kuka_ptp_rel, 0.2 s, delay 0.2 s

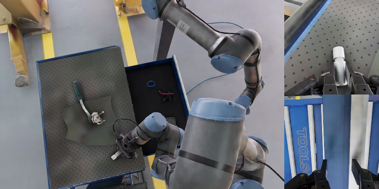R joints 36 -181 -52 -108 38 74, -41 162 -245, 98 0 -19, 19 0 98, 42. L joints -120 -128 -137 23 125 -47, 433 245 20, 63 30 -72, 42 -91 0, 20. Camera 314 215 995, -5 -23 -97, -98 21 0

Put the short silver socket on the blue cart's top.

R: PTP_REL {A1 -0.05, A2 0.01, A3 -0.01, A4 0.04, A5 -0.05, A6 -0.03}
R: GRIP(42.1)
L: PTP_REL {A1 -0.01, A2 0.02, A3 -0.03, A4 -0.07, A5 0.02, A6 -0.02}
L: GRIP(4.2)
